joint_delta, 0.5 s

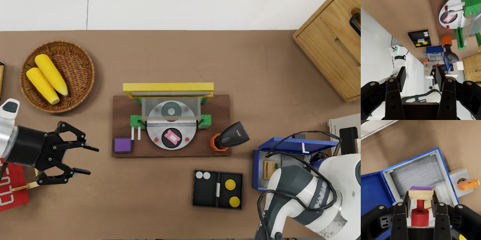R joints -75 -61 67 -138 44 98 85, 402 -370 125, -9 -14 -99, -89 46 2, 34. L joints 18 -5 -15 -109 -44 82 -63, 463 233 313, -25 -69 -68, 94 -33 -1, 53. Camera 484 11 870, 13 1 -99, -1 -100 -1

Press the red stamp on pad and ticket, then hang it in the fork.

R532500432576474411570466 L486648495661546396559495
